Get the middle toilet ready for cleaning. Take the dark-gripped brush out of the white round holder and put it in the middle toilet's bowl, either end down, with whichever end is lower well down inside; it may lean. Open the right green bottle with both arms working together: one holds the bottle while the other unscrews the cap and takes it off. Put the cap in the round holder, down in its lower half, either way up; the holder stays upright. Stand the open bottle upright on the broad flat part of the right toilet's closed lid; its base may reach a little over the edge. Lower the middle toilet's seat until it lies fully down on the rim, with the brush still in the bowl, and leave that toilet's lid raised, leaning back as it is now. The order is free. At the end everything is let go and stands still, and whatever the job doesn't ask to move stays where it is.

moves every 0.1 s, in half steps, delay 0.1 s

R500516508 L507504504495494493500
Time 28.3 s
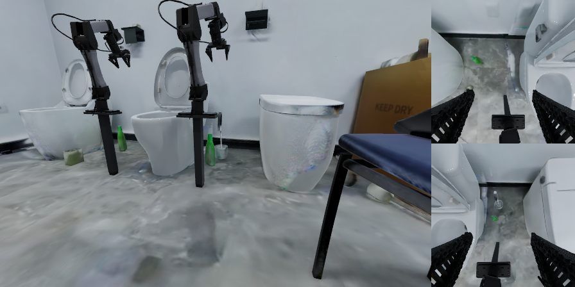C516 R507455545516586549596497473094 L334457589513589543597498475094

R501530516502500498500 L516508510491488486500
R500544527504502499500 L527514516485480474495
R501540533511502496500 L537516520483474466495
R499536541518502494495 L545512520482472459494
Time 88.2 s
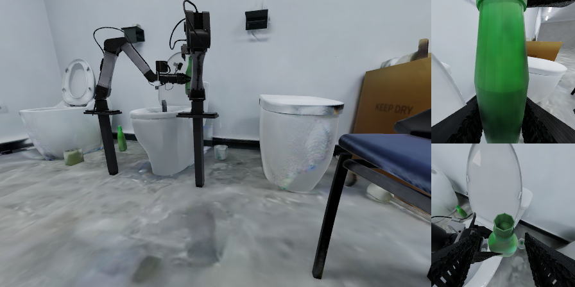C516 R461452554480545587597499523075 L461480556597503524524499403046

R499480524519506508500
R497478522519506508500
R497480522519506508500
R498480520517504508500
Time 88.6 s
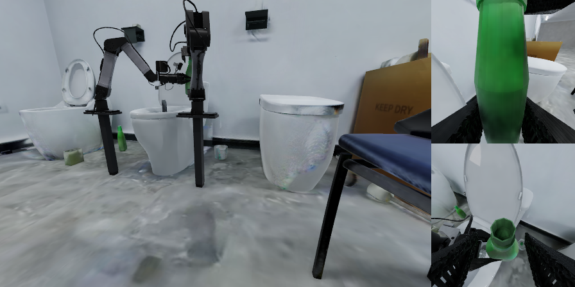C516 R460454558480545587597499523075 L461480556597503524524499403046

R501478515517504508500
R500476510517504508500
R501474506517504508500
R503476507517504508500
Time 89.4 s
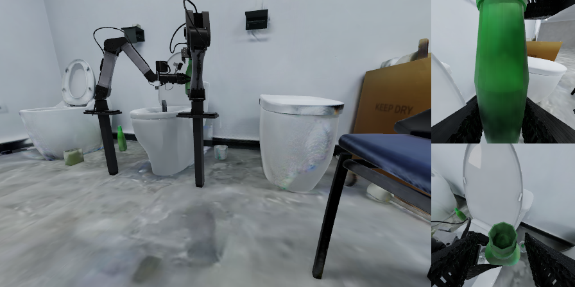C516 R460454560480542588598500522075 L461480556597503524524499403046

R502484500508502502500
hold
hold
R500504500
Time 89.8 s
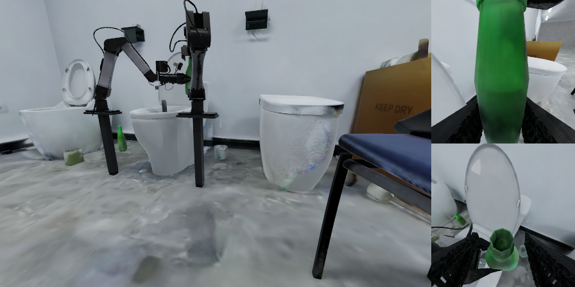C516 R460451560481538591598501521075 L461480556597503524524499403046

R500504500
R500504500
R500504500
R500504500
R500504500
R500504500
R500504500
R502500498
R503494497
R503494497
R503494497
R503494497
R503494497
R501494496498498500460
R501494496498498500460
R499494496498498500460
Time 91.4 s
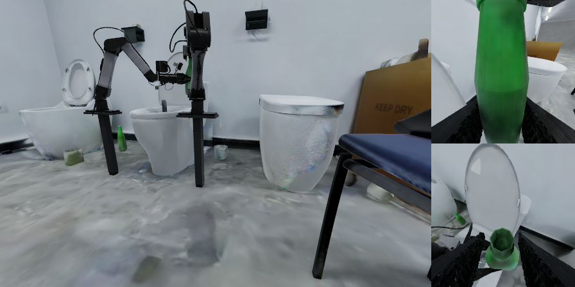C516 R460451560481538591598500520046 L461480556597503524524499403046

R498494498498498500463
R498494498500498500470
R498494498500498500470
R498494498500498500470
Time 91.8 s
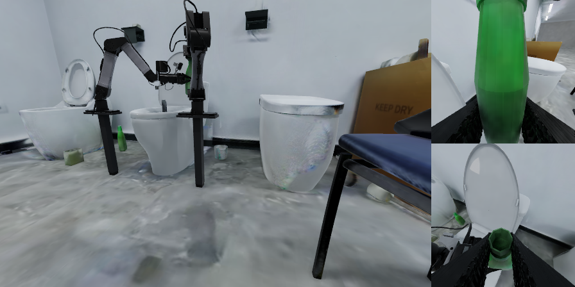C516 R461451560482538591598500520031 L461480556597503524524499403046

R498496500 L498500502502500500530
R496496499 L498502502502500500530
R496496499 L497504503502498502525
R496474507512498501490 L495536503497498514500
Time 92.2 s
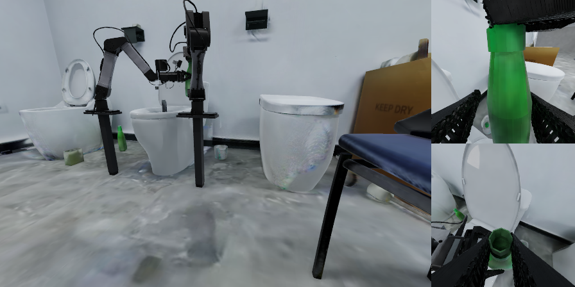C516 R461454559482544588598501520031 L462475556597497524524499403074

R497456512522500503490 L495552503496498520500
R497456512520500502490 L495550503496498520500
R527448516520508502490 L466548497496498520500
R557438520520516502490 L439544489494498517500
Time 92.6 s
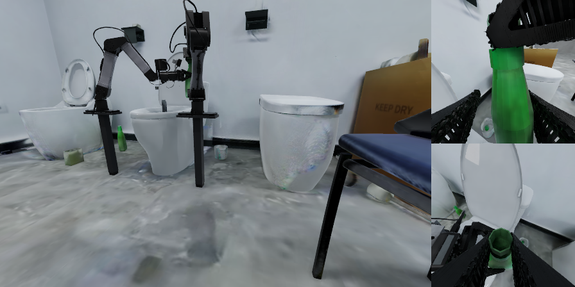C516 R461456558481547586598501521031 L462473555597494523523500403075

R553440518520516502490 L443538490494498517500
R560434517518518500490 L441520489496498511507
R562440515515518499490 L436514484496500509507
R574440516512520501490 L419522478496500511500
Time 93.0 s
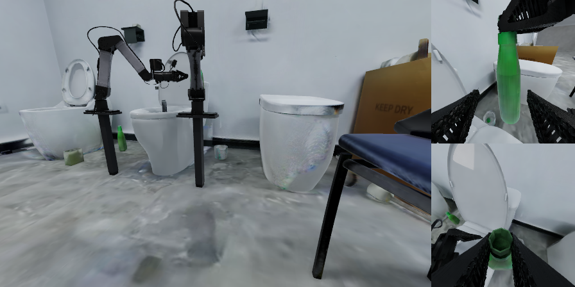C516 R470452560490543590599501511031 L453475554597498524524500403079

R564454516511516498490 L438518483496500509500
R560466507507516497490 L438514483496500507500
R561472501504514499490 L434520482496500509500
R574470498506518499490 L419526478496500511500
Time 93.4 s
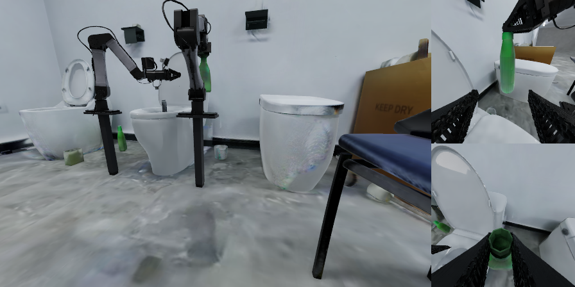C516 R483447561501541591600501498031 L442474551597498525525500403081

R564468499507516497490 L438522483496502509500
R559472494507514497490 L467526491496502511500
R560476488506514499490 L493538494495502513500
R573478483506516499490 L499548494494502517500
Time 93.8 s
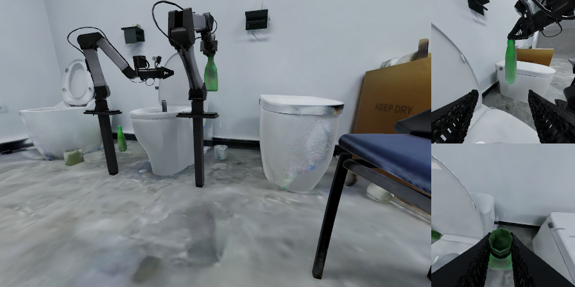C516 R495446559512541590599501486031 L432470550597495526526500403081

R560478488507514497490 L499548494494504517500
R556476487507512495490 L499548494494504517500
R560476488507512497490 L499546494495504515500
R573474485507514497490 L499540494495502513500
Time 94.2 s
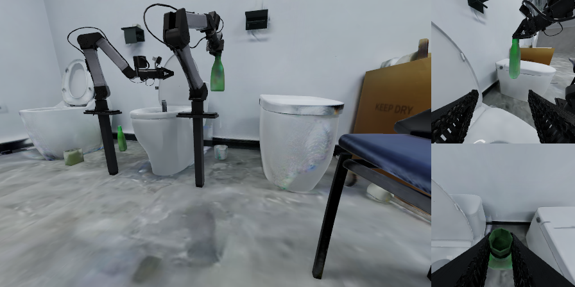C516 R506446555523542588597501475031 L432472550597497526526500403081

R561476491507512495490 L501528496496502509500
R557476492507512495490 L501516496497502505500
R559476490507512495490 L503510497
R574474487509514496490 L503506497
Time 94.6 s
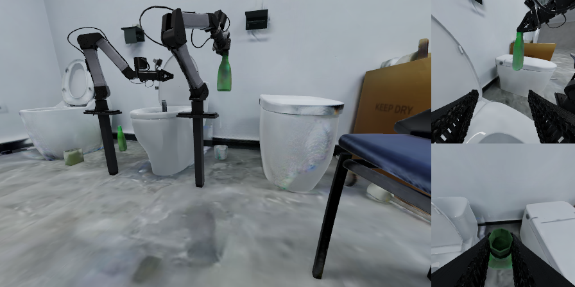C516 R518446551532542585593502464031 L432476549597502526526500403081

R565472492508514493490 L503502497
R565468493508512491490 L503502497
R567464494510514492490 L503502497
R582460489510518490490
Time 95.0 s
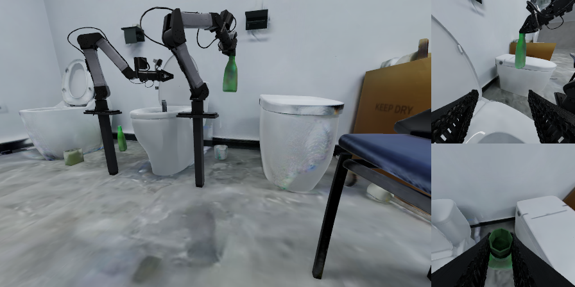C516 R529447547540544580589503454031 L432476549597502525525500403081

R572462491510516490490
R572462491511514488490
R576462490511514488490
R589462484511518488490
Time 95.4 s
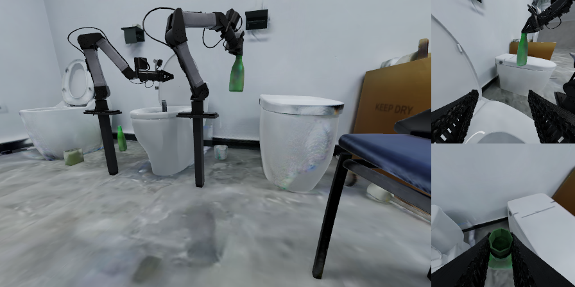C516 R540447544548545575583503445031 L432476549597503525525500403081

R572462491509514488490
R572462491509514488490
R574460487509516488490
R592460479509522488490
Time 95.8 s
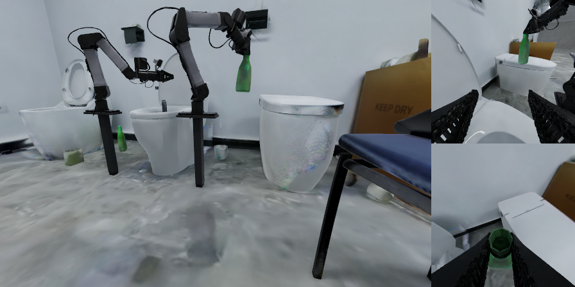C516 R551447540555545571578503437031 L432476549597503525525500403081

R577462484509518486490
R579466482509518488490
R583466477509520488490
R597464470509526488490
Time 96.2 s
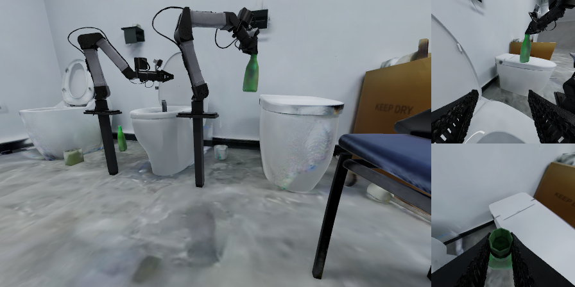C516 R562447537561545566572503431031 L432476549597503525525499403081

R581464476509522488490
R581464475511522488490
R586462471511524488490
R597462466511528488490
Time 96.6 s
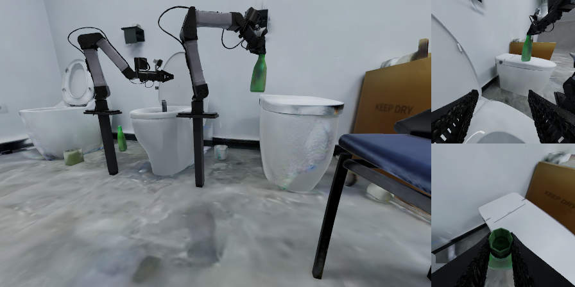C516 R573448532567545560565503424031 L432476549597503525525499403081

R584464473511524488490
R582466471511524488490
R585466467511524488490
R599464460511528488490
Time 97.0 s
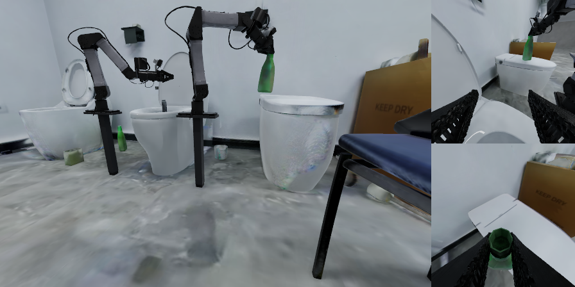C516 R584449528572544553558504419031 L432476549597503525525499403081

R583462467509524488490
R583464465509526488490
R586464463509526488490
R597466459509528488490
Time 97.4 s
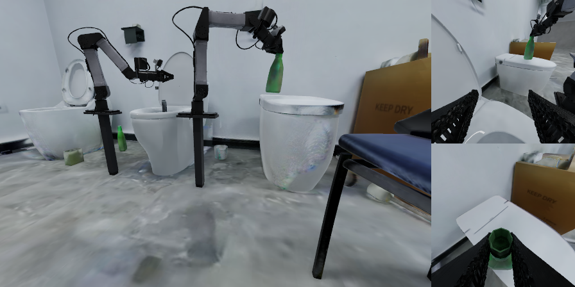C516 R595449523577544546550504413031 L432476549597503525525499403081

R581470464509524488490
R582474460508526490490
R585474459508528490490
R591470458509528488490
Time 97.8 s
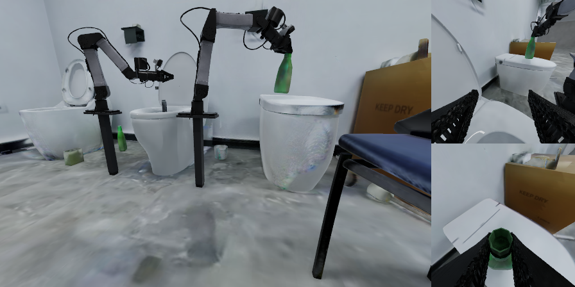C516 R605450518581544540542505410031 L432476549597503525525499403081

R575474463508526490490
R556494469506520491490
R542502476506516491490
R536506483506512489490
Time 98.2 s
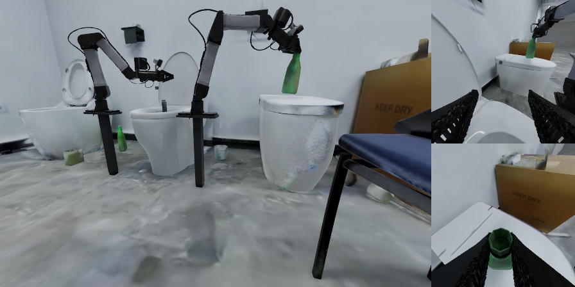C516 R616451514584543533534505406031 L432476549597503525525499403081

R535510487506510489490
R534516487506510489490
R532526486506510493490
R528522485505510495490
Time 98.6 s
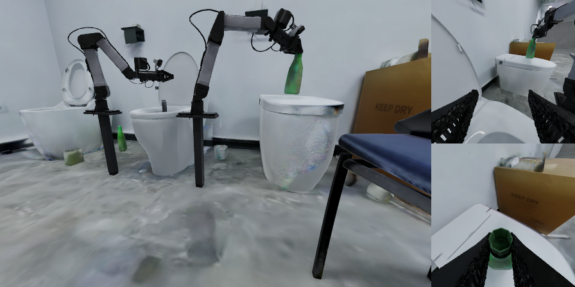C516 R618451513585541532533505406031 L432476549597503525525499403081

R525520487505510495490
R523516489506508493490
R521518490506508493490
R519518490506508493490
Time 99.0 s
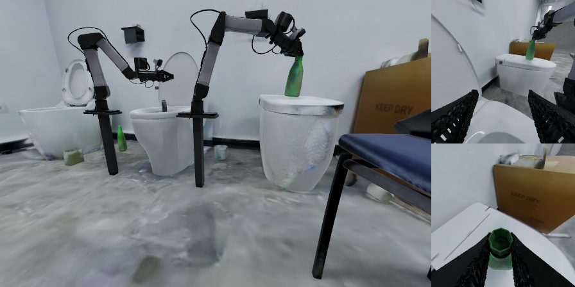C516 R619455513585542532533505406031 L432476549597503525525499403081

R519512490506508493490
R517504489506508493490
R515504489506508493490
R515504489505508495490
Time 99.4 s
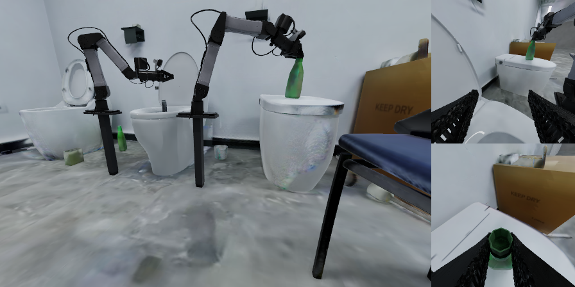C516 R619456513586541532533505406031 L432476549597503525525499403081

R513502488505508495490
R513504488505508495490
R512502490503508497490
R508502493502506498490
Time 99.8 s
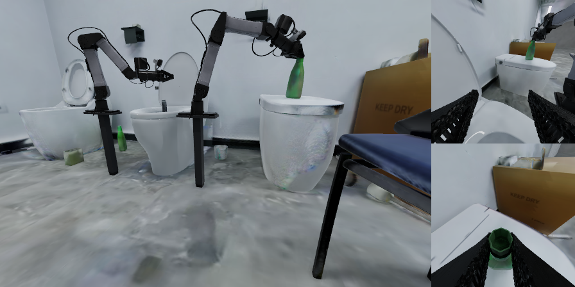C516 R620456513586539532532506405031 L432476549597503525525499403081

R505502497
R504502499
hold
hold
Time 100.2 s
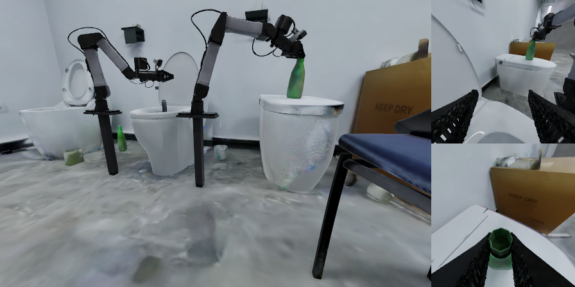C516 R621456512587539530530507405031 L432476549597503525525499403081

hold
hold
hold
hold
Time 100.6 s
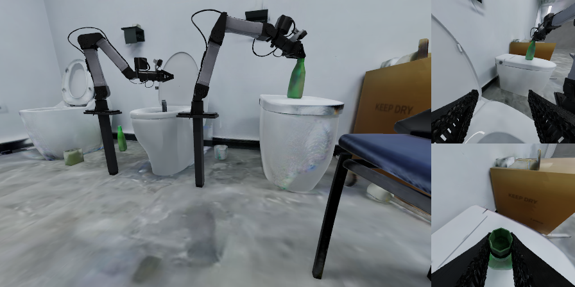C516 R621456512588538529529507405031 L432476549597503525525499403081

hold
R500502502500498500540
R500502502500498500540
R498506502500498502539
R490528500497500512509
R488536499497500516500
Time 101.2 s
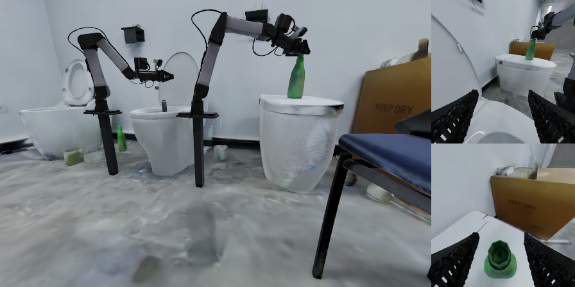C516 R623452512590531530530506405075 L432476549597503525525499403081

R488536499497500516500
R488536499497498516500
R488532499497498514500
R475516495497500512500
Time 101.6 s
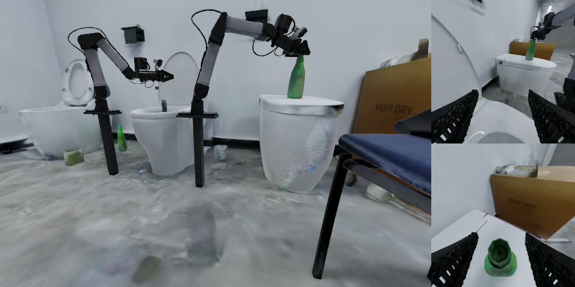C516 R622453512589533530529506405076 L432476549597503525525499403081

R464496488498500508500
R445464482499500506508
R429430477500500502508
R430394475
